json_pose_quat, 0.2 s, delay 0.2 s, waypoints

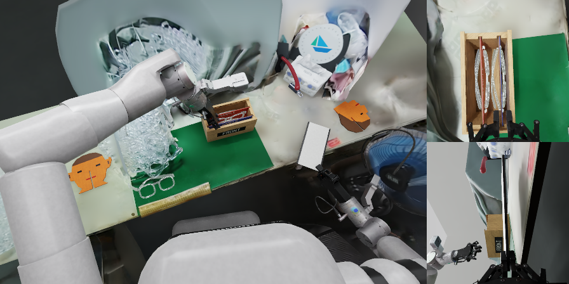R 283 -385 34, 91 41 0, 0 0 -100, 4. L 481 -42 145, 5 -39 -92, -99 -12 0, 10. Camera 119 20 844, 37 -5 -93, -15 -99 0
{"right": {"position": [0.283, -0.385, 0.034], "rotation": [0.594, -0.593, 0.383, -0.385], "gripper": 0.004}, "left": {"position": [0.481, -0.042, 0.145], "rotation": [0.134, 0.735, -0.648, 0.150], "gripper": 0.010}}

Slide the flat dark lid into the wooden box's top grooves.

{"right": {"position": [0.276, -0.385, 0.064], "rotation": [0.594, -0.596, 0.383, -0.381], "gripper": 0.000}, "left": {"position": [0.481, -0.041, 0.145], "rotation": [0.136, 0.737, -0.644, 0.154]}}
